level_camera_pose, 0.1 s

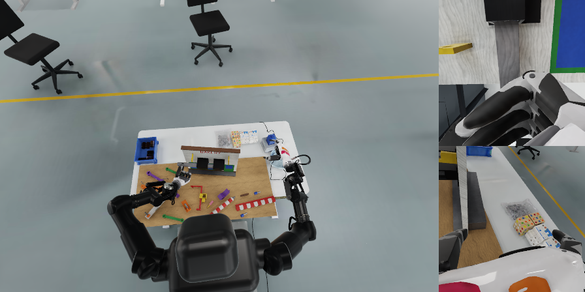R 282 1023 554, -76 48 43, 35 -26 90, 100, tips -27 87 190, -29 199 197, -32 130 140, -50 131 137, -69 135 136. L -222 1123 495, 8 -6 99, -4 100 6, 20, tips 24 126 189, 26 168 194, 33 132 138, 50 134 137, 68 137 134. Camera 1314, 0 87 49, 100 0 0
R571756388424548543535474590100t500500500i500500500m500500500r500500500l500500500 L445781374508494599496600506020t500500500i500500500m500500500r500500500l500500500

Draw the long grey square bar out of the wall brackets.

L443781374508494599496600507000
